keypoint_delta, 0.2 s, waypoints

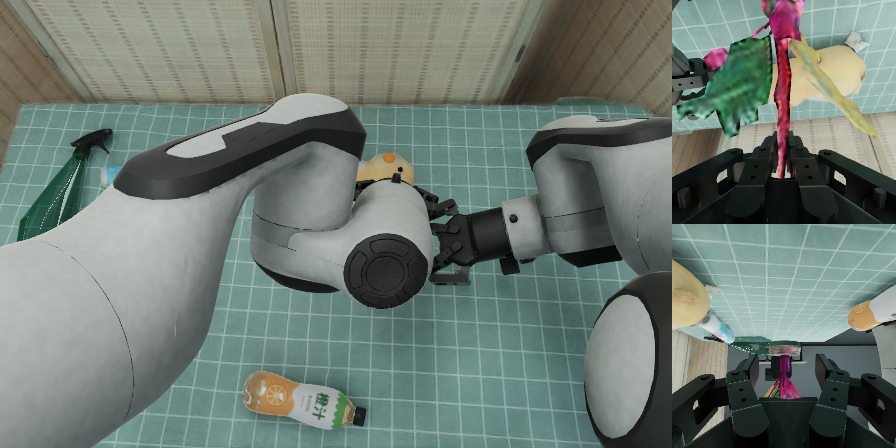R 107 721 251, -90 42 -6, 6 0 -100, 51. L 76 633 322, 12 77 63, -98 0 18, 7. Camera 880, -1 92 38, 100 1 0

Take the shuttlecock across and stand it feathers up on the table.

R493498500499501505500501496 L500500500496500501504500499
